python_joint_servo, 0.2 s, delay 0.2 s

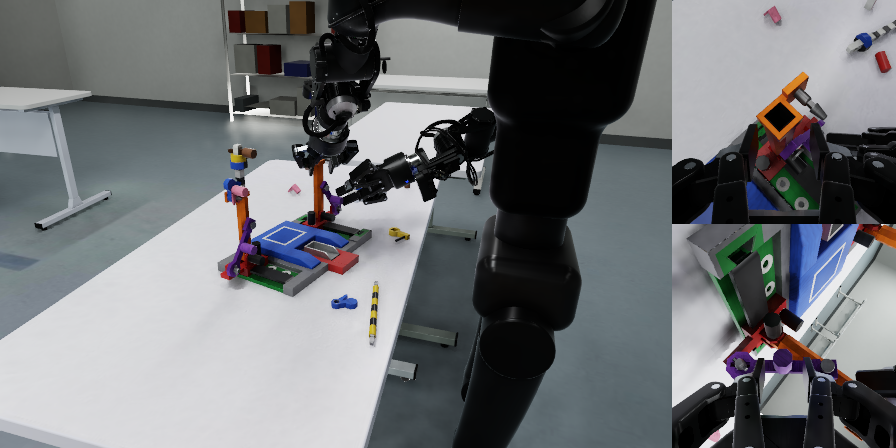R joints 7 -13 38 94 92 15 22, 401 -74 82, 82 38 -42, 12 61 78, 37. L joints -95 5 34 -76 63 -2 1, 442 -37 152, 39 -57 -72, -82 -57 2, 42. Camera 28 912 470, 34 -85 -40, -93 -37 0
right.servo_j([0.125, -0.223, 0.668, 1.639, 1.613, 0.260, 0.381])
right.gripper.move(0.037)
left.servo_j([-1.657, 0.093, 0.586, -1.321, 1.103, -0.030, 0.020])
left.gripper.move(0.042)

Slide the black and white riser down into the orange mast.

right.servo_j([0.076, -0.395, 0.674, 1.804, 1.620, 0.192, 0.414])
right.gripper.move(0.038)
left.servo_j([-1.784, 0.291, 0.611, -1.583, 1.097, -0.035, 0.083])
left.gripper.move(0.043)
